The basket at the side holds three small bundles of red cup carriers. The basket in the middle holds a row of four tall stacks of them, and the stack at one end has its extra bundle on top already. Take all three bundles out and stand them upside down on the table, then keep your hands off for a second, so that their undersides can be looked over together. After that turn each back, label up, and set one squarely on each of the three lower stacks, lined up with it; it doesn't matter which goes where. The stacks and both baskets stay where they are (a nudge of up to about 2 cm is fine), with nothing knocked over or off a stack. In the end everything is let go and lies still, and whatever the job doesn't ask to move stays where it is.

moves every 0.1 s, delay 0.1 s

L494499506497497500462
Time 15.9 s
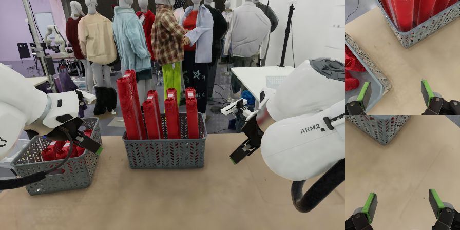C524 R547594381481584551580483558081e594490252 L434584382522581555584513447082e383491248

L489498512495494500462
L480496523492491500465
L477496527489489500474
L468494536485485501483
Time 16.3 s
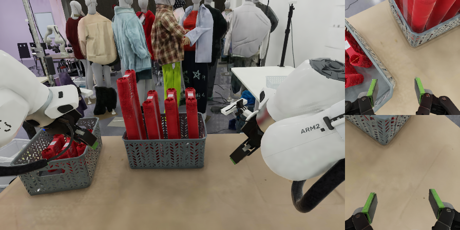C524 R547594381481584551580483558081e594490252 L426584390516586548590508457054e386491255

L465492542483482501491
L461491546482481501500
L461492545482481501500
L462492543482481501500
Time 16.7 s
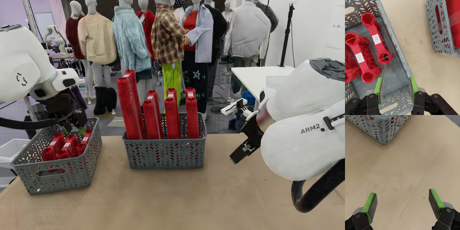C524 R547594381481584551580483558081e594490252 L410581407505596527599500483045e390492274

L463491543483481501500
L468492538485484501500
L473493532487487500500
L483494522491491499500
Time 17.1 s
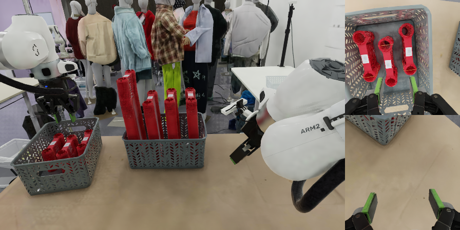C524 R547594381481584551580483558081e594490252 L395579421500600506600500508045e391498296

L487495517493493500500
L494496508496496500500
L499497503
hold
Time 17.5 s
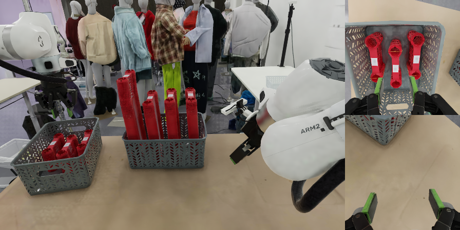C524 R547594381481584551580483558081e594490252 L392578426500600500599500514045e391504306

hold
hold
hold
L500506498
L500513496
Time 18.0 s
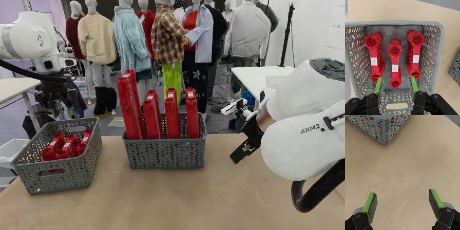C524 R547594381481584551580483558081e594490252 L392578425500600500599500514045e391503306

L500526492
L500533489
L500541486
L500544485
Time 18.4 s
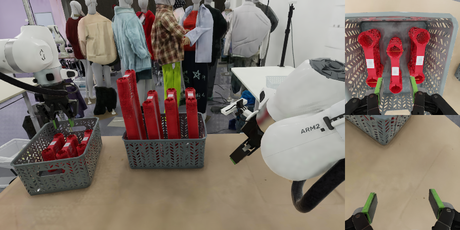C524 R547594381481584551580483558081e594490252 L392591421500600499599500514045e391502304

L500538489501501500500
L500530495
L500522499
L500521501
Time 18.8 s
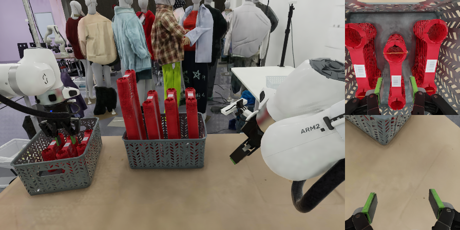C524 R547594381481584551580483558081e594490252 L392605418500600500599500514045e391502304

L500519501
L500516501
L500508501
L501502501
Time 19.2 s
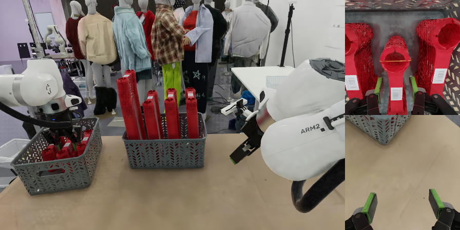C524 R547594381481584551580483558081e594490252 L392612418500600500599500514045e392503306

hold
hold
hold
hold
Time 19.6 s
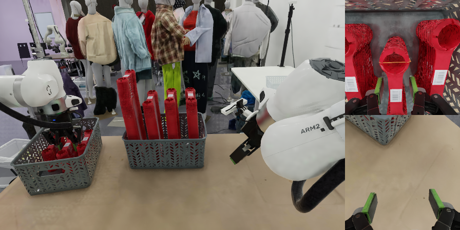C524 R547594381481584551580483558081e594490252 L392611418500600500599500514045e392503306

L500500501500500500460
L500500501500500500460
L500500500500500500460
L500500500500500500468
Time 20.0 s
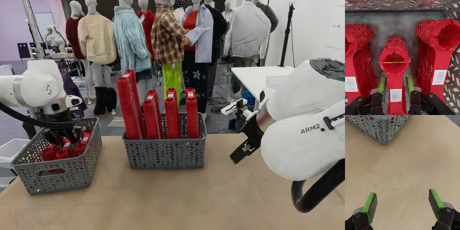C524 R547594381481584551580483558081e594490252 L392611418500600500599500514024e392503306

L500500500500500500477
L500500500500500500481
L500500500500500500481
L500500500500500500481
R498497498498500503466 L500492500
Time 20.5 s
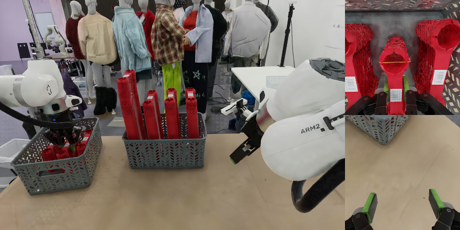C524 R547594381481584551580483558081e595490252 L392611418500600500599500514020e392503305

R495493496496500506466 L499484500
R494490495495500508469 L499468500
R494489495495500509479 L499458499
R491487493492500512489 L499446499
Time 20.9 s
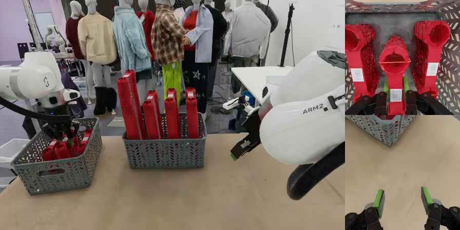C524 R545591379473584546582495557049e600490251 L392600418501600500599499514020e391501303

R488483492490500516500 L499440499
R486478491489500518500 L500435498
R487479490489500519500 L500436498500499500490
R485479489488500519500 L514446486500500492490
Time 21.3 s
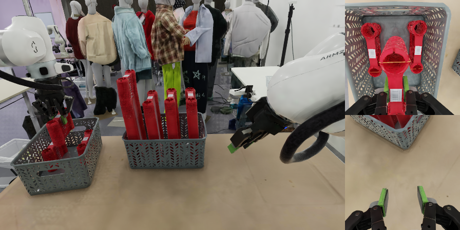C524 R540583375453582533580524555048e608492250 L392574418501600501599499514020e390498296

R486478490488500520500 L527455474500501485490
R486478490489500519500 L539474460501502478490
R486478490489501519500 L543486456502503476490
R485478490489501519500 L547496454501503474490
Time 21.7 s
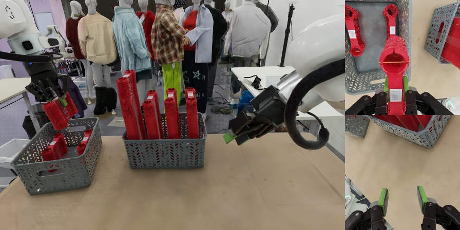C524 R534574370432570520570554546048e614493251 L408560404530596501595470511020e389494284

R486478491489500519500 L547494456502502474490
R486478491489500519500 L548491457502502473490
R486477491489501519500 L549491457502501474490
R486477490489501519500 L551492461501502474490
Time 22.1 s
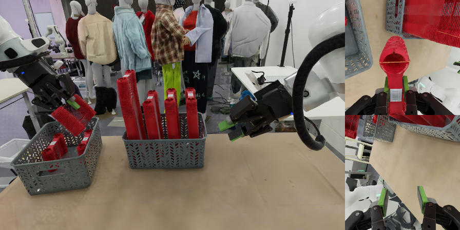C524 R528565366415552510552578534048e619494252 L429556386564577501577436507020e387490267

R487478490489501519500 L552491464502502474490
R487478491489501520500 L553490467502502473490
R487478491489501519500 L554490468501501473490
R487479490489501519500 L557489472501501474490
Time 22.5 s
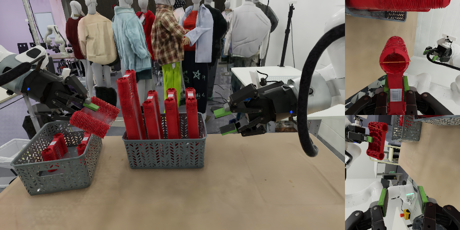C524 R522555362404528505528594518048e623496254 L452552371588547500547412503020e385490257

R487478490489501519500 L558489476502501474490
R482481492490501517500 L558488477502501474490
R479484494492501514500 L557489478501502475490
R475490497495501509500 L550493484501501481490
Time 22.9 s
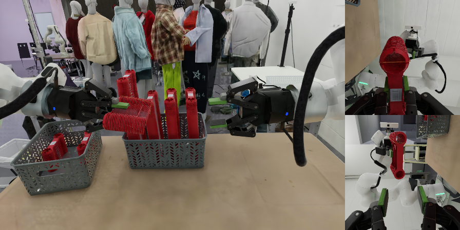C524 R515547358400505503505600502048e625496256 L477547361599511498511401500020e384490257

R476495500497501505500 L544495491500501487490
R476499502 L530496496500500494490
R476499503 L521498499
R478500504 L508499501
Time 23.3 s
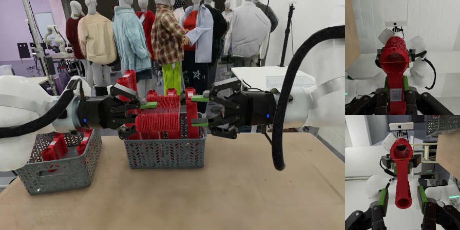C524 R505546357400500503500600499048e622495260 L491546359600500497500400499020e387490262

R478500504 L503500500
R481500503
R484500502
R493500502
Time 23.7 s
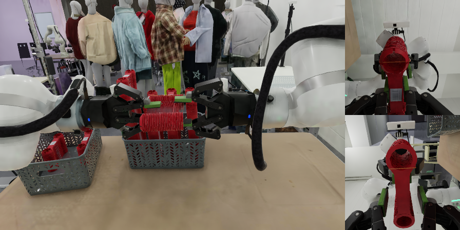C524 R497546358400500503500600499048e617493263 L492546359600500497500400499020e387490262

R499500502
hold
hold
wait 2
R498499505500500500460
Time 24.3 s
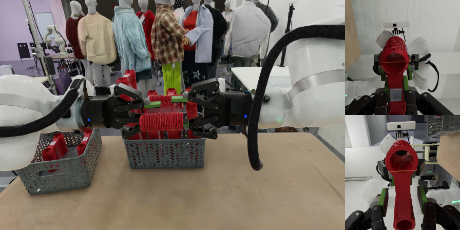C524 R497546358400500504500600499048e616493264 L492546359600500497500400499020e387490262

R496499510500500500460
R496500508500500500460
R498501503500500500464
R500500499500500501474
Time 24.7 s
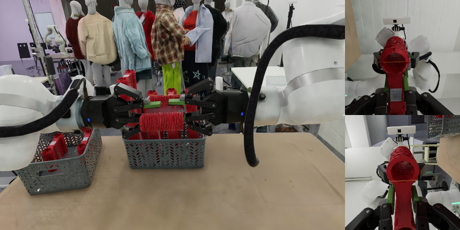C524 R495546361400501504501600500019e614492265 L492545359600500497499400499020e387490262

R501499499500500501480
R500499499500500501481
R500499499500500500481
R500499499500500500481
L500500500500500500540
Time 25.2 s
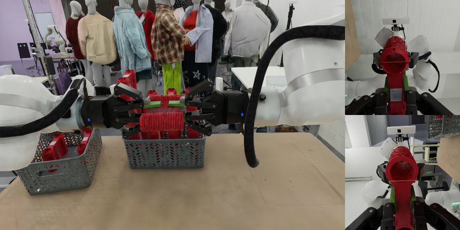C524 R496546360400500504500600500018e614493265 L492545359600499497499400499020e387490262

R501499500 L499500500500500500540
R506499499 L492500501500500500540
R512501499 L485500500500500500532
R525505499500500497490 L469501502500500502524
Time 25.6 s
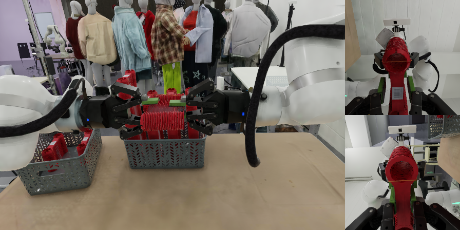C524 R498546360400500504500600500018e616493264 L489546360600499498499400499045e386490261

R532507499499499495490 L459502505500500503516
R540517498499499487490 L451506519500500511507
R542526498499500481490 L450512531499499518500
R545531498498500476490 L451514540499499522500
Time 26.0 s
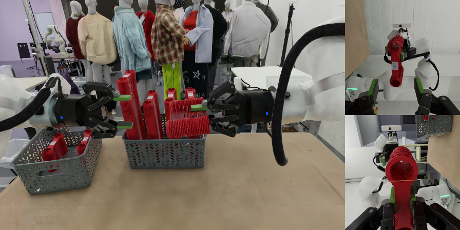C524 R513553361402517504517599500018e621495258 L469549367599514500514401500061e384490261

R546530498498500476490 L453516540498499521500
R548532499498500476490 L452518541498498522500
R548531498499500476490 L451515541499498522500
R548531497498500476490 L451514540499498522500
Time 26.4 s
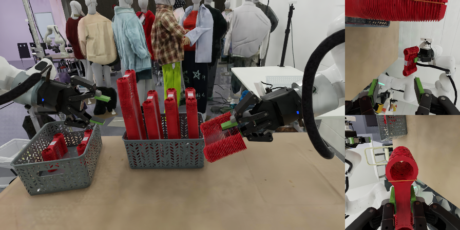C524 R533566361413550504550587499018e621495250 L448556384589545503544410503061e385490268

R548530498498500476490 L451516541498498522500
R548530499498500476490 L451516542498498522500
R549532500498500475490 L451515541499499522500
R549531500498500476490 L450515540498498522500
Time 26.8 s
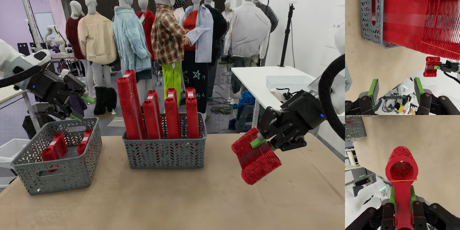C524 R553579360436576503576564498018e616494246 L427563401571571505570429506061e387493280

R549531500498500476490 L450515541498498521500
R549530499498500476490 L451514541498498521500
R549531500499500475490 L450515541498498522500
R547530500499501477490 L458525537498498520500
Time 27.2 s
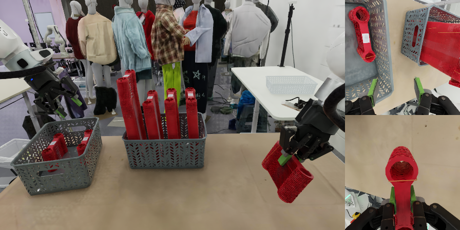C524 R574592360466594501594534498018e610493246 L405570418545589505588455511061e389498295

R545529500499501478490 L468536534499498518500
R536522500499500482490 L490544520499499510500
R528517501499500486490 L506542509500500503500
R522513501500501489490 L510529500
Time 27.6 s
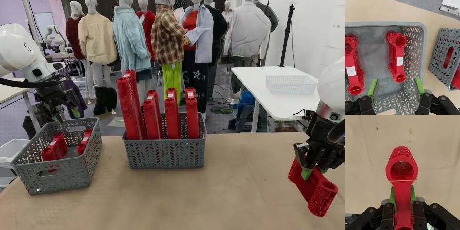C524 R589601360491600500600509497018e605491249 L399586427530595504594470513061e391503306

R522513501500501490490 L506521501
R512508500500500494490 L504509501
R504503501 L502502501
hold
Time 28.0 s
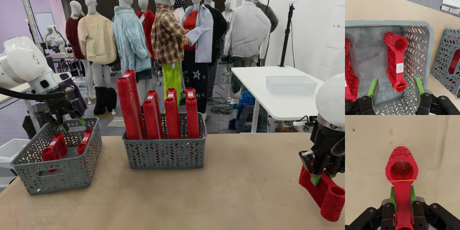C524 R594604360499600500600501497018e603491250 L400592427530595504594469513061e392504307

hold
hold
hold
hold
hold
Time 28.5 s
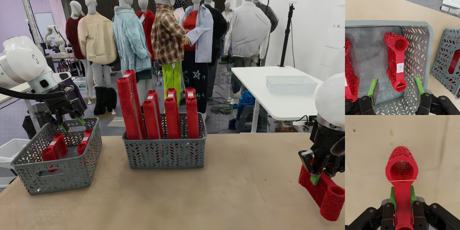C524 R594604360500600500600500497018e603491251 L400591427530595504594469513061e392504307

hold
hold
R500502499 L503508500
R500504499 L507515500
R500508499 L509528501
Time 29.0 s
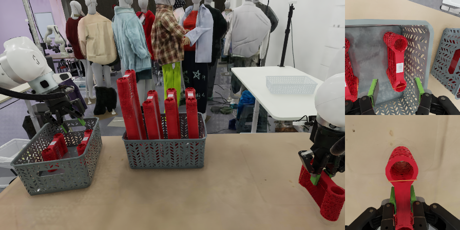C524 R594605360500600500600500497018e603491251 L401594427531595504594469513061e392505308

R501510500500501500490 L509533501
R501510499 L505531501
R500509500 L502525501
R499508499 L499519501
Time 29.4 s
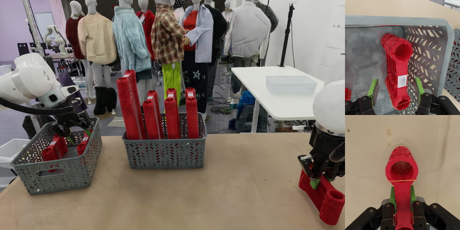C524 R595608360500600500600500496018e602490253 L404606427531595504594469513061e393507310

R500507499 L500518500
R500503500 L500510501
L500503501
hold
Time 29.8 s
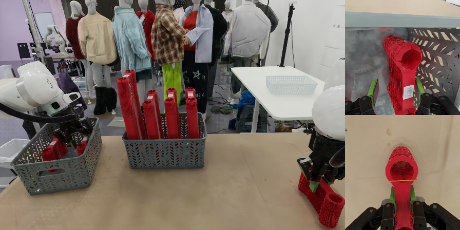C524 R595610360500600500600500496018e602490254 L404611427531595504594469513061e394508312

hold
hold
hold
R500502500 L500500499499499500460
R499504500 L500500499499499500460
